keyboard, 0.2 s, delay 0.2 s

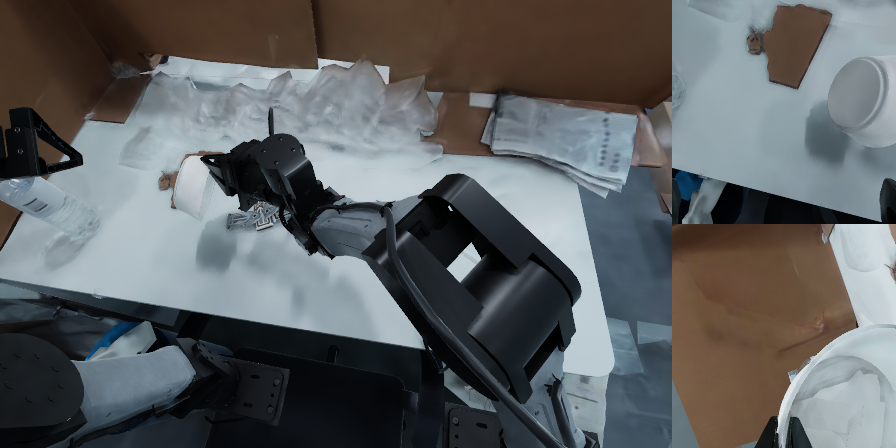R -244 387 319, -89 3 45, -13 94 -32, 6. L -384 255 223, -3 89 46, 100 -2 9, 98. Camera 556, -8 89 45, 100 9 0

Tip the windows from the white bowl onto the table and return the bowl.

R> d5 r7 i1 q1 l4 x6
